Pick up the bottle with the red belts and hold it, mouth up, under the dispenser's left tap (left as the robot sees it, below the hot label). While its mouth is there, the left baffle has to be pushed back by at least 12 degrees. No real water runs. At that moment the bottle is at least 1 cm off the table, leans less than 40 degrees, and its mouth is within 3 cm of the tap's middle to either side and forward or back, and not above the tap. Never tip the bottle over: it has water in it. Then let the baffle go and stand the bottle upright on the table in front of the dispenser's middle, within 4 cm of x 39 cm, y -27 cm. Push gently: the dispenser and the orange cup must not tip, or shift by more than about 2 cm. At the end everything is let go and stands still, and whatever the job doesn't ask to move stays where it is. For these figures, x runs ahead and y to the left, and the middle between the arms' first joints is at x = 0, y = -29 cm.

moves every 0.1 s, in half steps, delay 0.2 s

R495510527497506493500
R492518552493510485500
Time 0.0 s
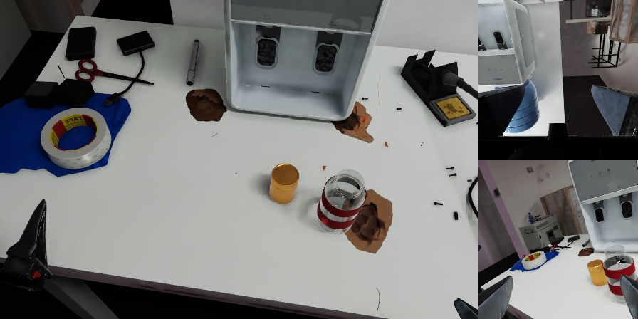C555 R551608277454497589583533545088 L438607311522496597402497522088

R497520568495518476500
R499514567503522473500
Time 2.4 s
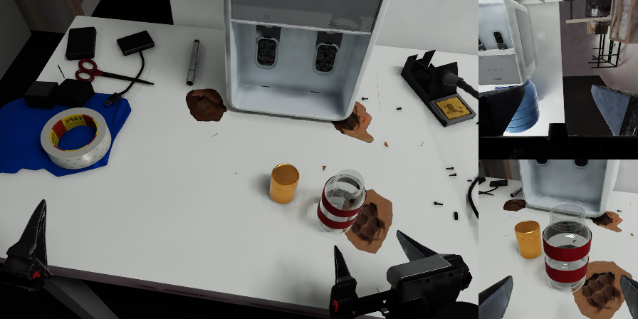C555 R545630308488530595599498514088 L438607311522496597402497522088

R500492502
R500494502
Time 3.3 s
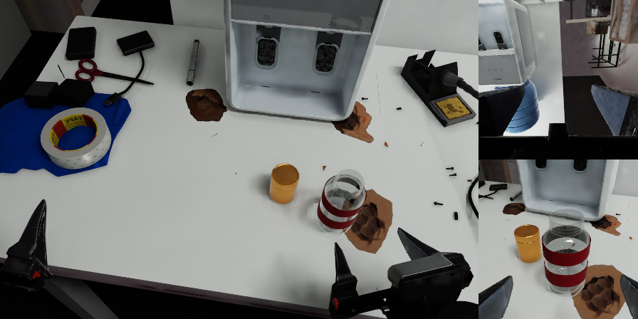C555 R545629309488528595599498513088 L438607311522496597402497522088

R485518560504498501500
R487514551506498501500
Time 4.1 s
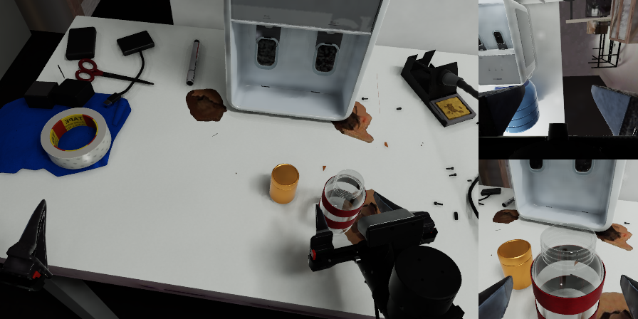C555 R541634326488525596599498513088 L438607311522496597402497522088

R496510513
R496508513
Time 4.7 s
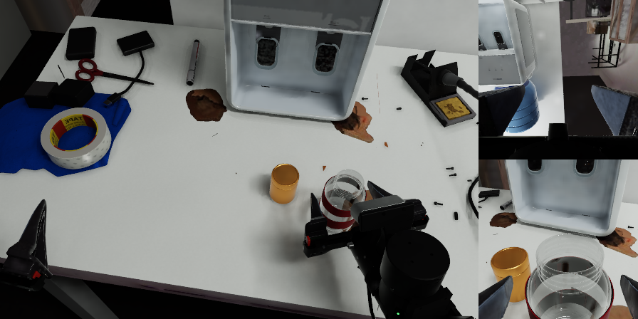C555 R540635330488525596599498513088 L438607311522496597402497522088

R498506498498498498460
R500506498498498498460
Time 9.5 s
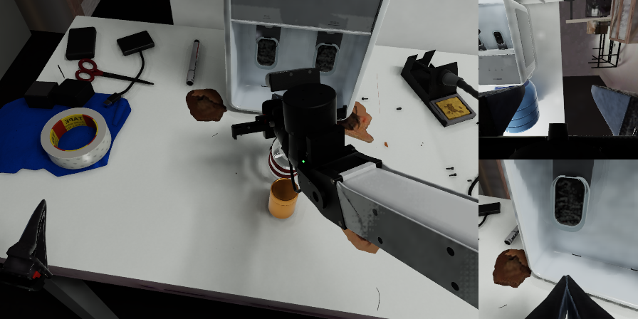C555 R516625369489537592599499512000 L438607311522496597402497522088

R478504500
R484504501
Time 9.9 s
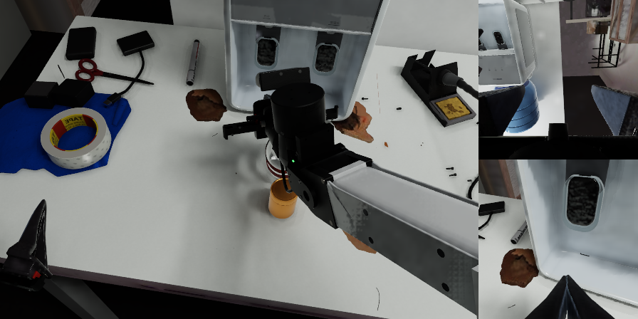C555 R513625368489538592599499512000 L438607311522496597402497522088

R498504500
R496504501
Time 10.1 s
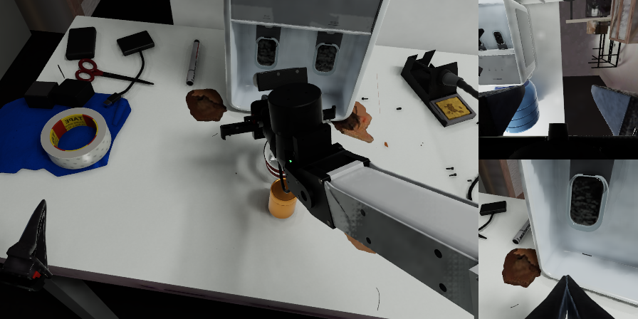C555 R512625368489538592599500512000 L438607311522496597402497522088

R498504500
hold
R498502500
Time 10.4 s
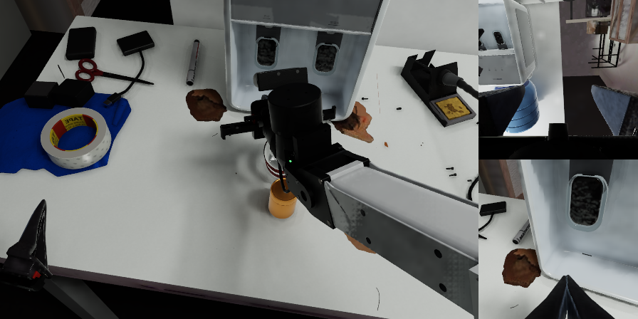C555 R512625368489538592599500512000 L438607311522496597402497522088

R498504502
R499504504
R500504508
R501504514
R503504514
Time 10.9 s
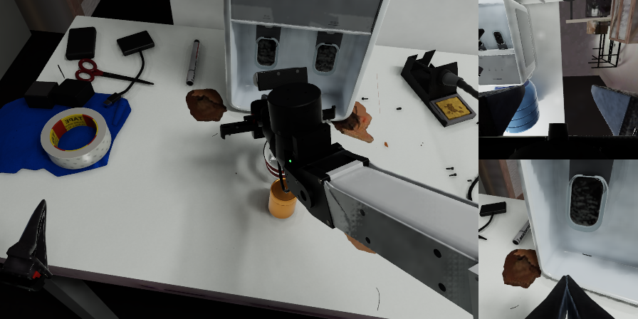C555 R512625369489538592599500512000 L438607311522496597402497522088

R505506515
R505506515
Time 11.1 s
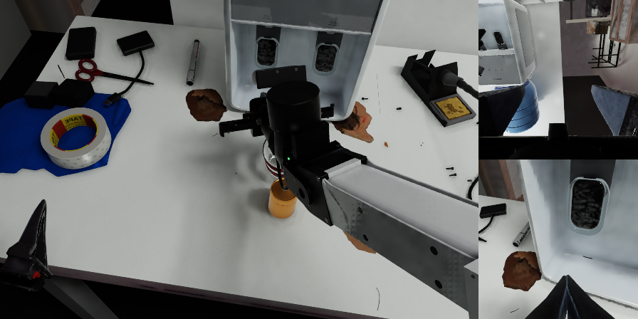C555 R512625370489538592599500512000 L438607311522496597402497522088

R503504516
R501504514
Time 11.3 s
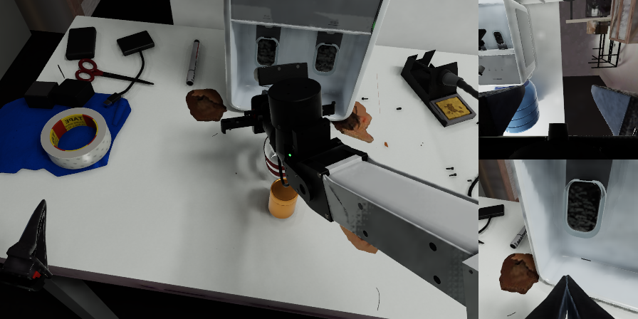C555 R513625372489538592599501511000 L438607311522496597402497522088

R501502514
R499498515
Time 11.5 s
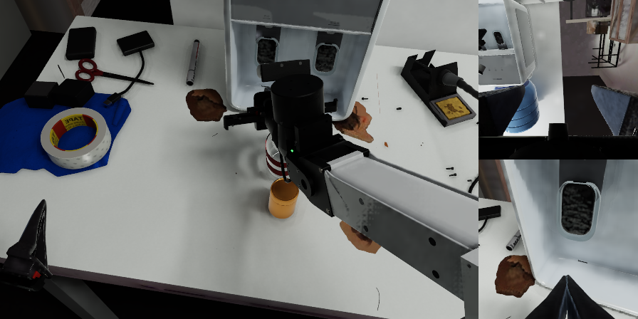C555 R514625373490538592599501511000 L438607311522496597402497522088

R499492515
R500488512
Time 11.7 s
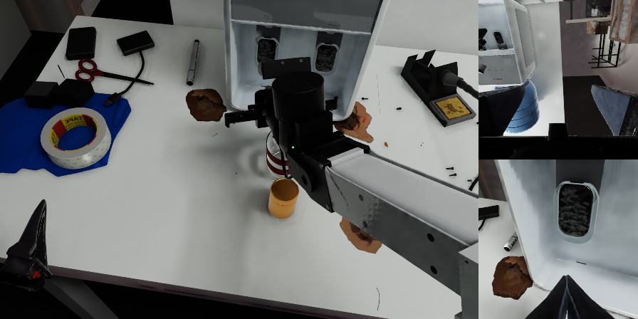C555 R514626374490538592599501511000 L438607311522496597402497522088

R500480510
R498470511
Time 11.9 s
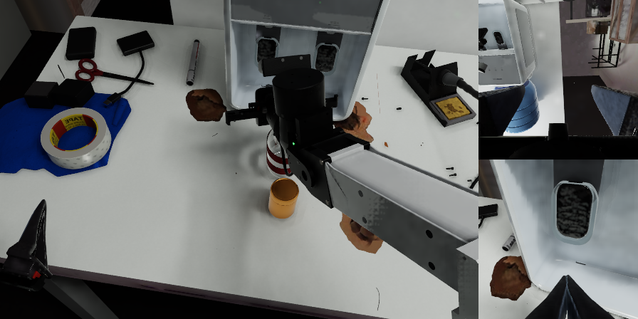C555 R514626375490540591599500511000 L438607311522496597402497522088

R498456509507500503500
R497442507509500502500
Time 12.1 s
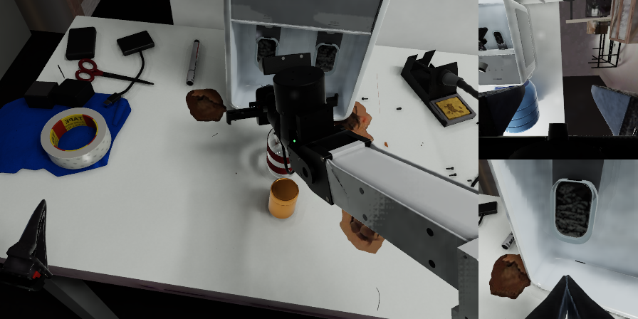C555 R514627375490541590599500511000 L438607311522496597402497522088

R495444507511500504500
R496444509513500506500
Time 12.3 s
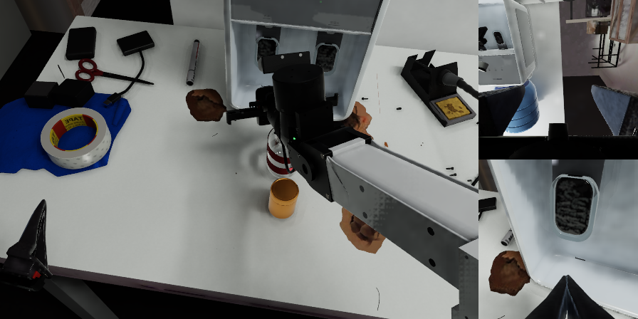C555 R514627375490544589599499512000 L438607311522496597402497522088

R496444509513500506500
R496444509513500506500
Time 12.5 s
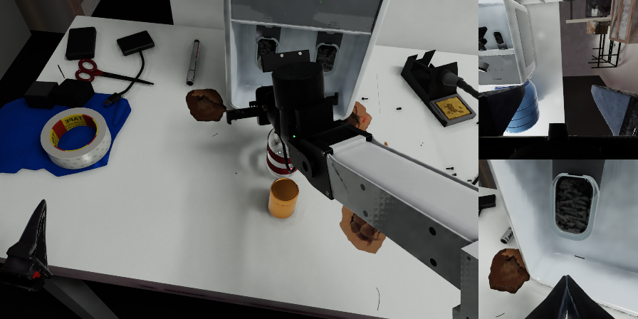C555 R515627375490545589599499512000 L438607311522496597402497522088

R496444509516500507500
R496444511516500507500
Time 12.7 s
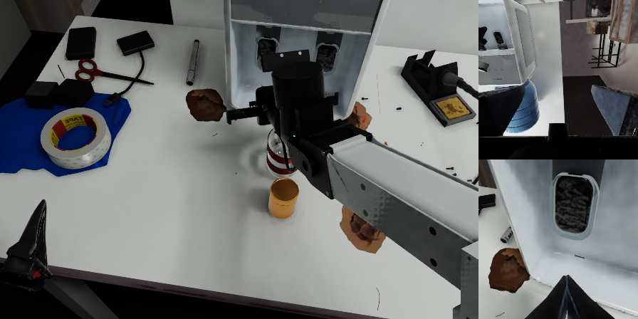C555 R515627375490545589599499512000 L438607311522496597402497522088

R496454509513500506500
R497474505507500503500
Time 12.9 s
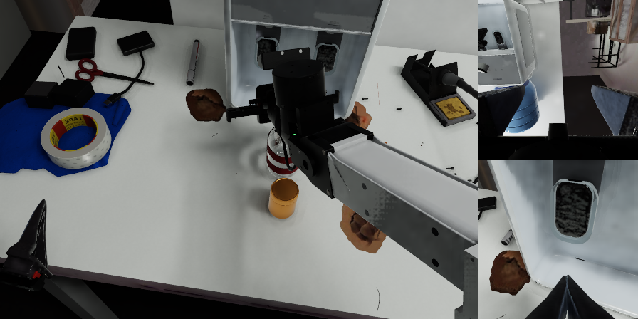C555 R514623376489542590599500512000 L438607311522496597402497522088

R498490502
R500496502
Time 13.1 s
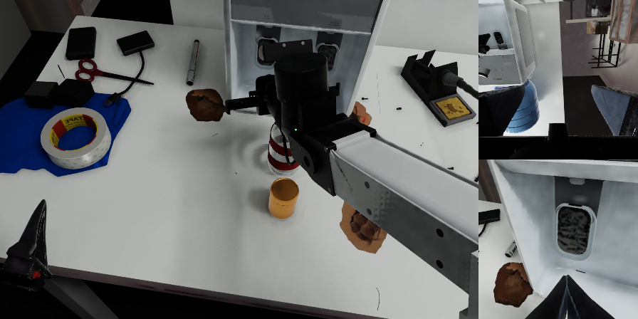C555 R514621376489540591599501512000 L438607311522496597402497522088

hold
hold
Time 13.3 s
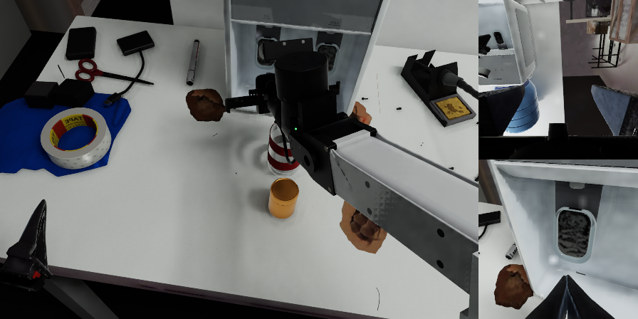C555 R514620376489539591599501512000 L438607311522496597402497522088

R503494475502502500540
R507492450502502500540
R508490433502504500540
R509492429502504500540
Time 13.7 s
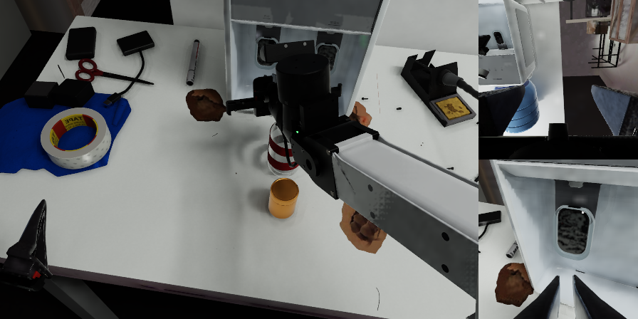C555 R515619372489539591599500512031 L438607311522496597402497522088

R512498435502504500540
R512500435502506500529
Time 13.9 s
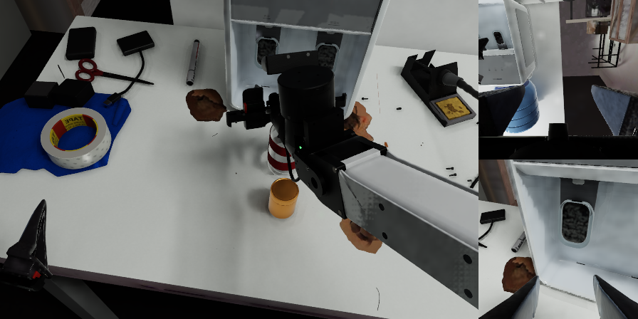C555 R515618365490538592599500511059 L438607311522496597402497522088

R513504430502506500512
R514506424502506500500
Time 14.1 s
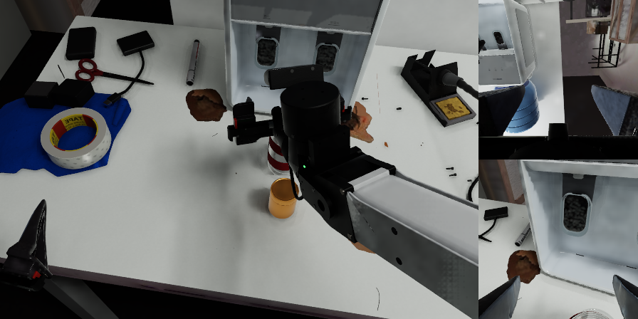C555 R516617358491537592599500510085 L438607311522496597402497522088

R511506453
R512510455502506500500
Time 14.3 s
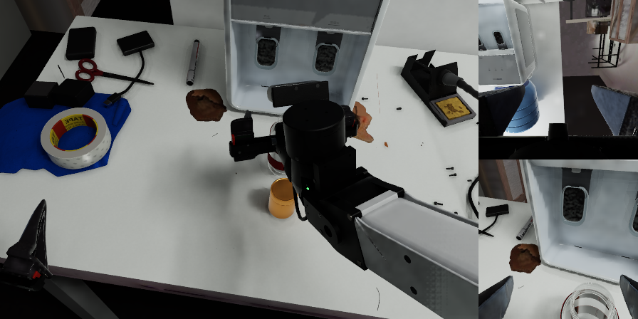C555 R517617353491537593600499509087 L438607311522496597402497522088

R513520439500506498500
R514522426500506498500
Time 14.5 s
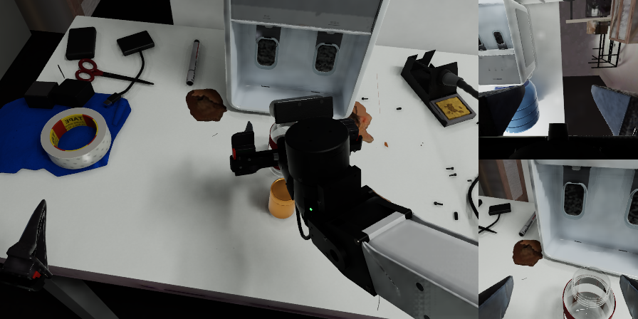C555 R517617348492536593600499509087 L438607311522496597402497522088

R507514454
R510524457502506500500
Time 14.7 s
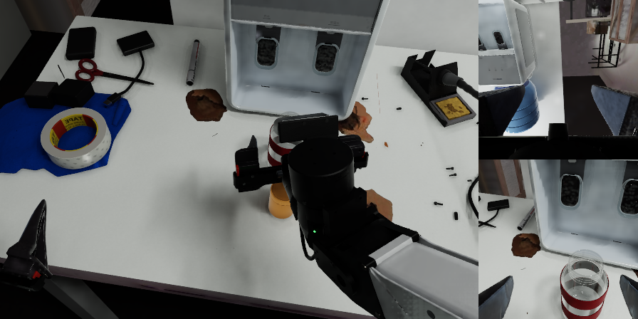C555 R518618341494536593600499507087 L438607311522496597402497522088

R514538444502506498500
R514546434502506498500
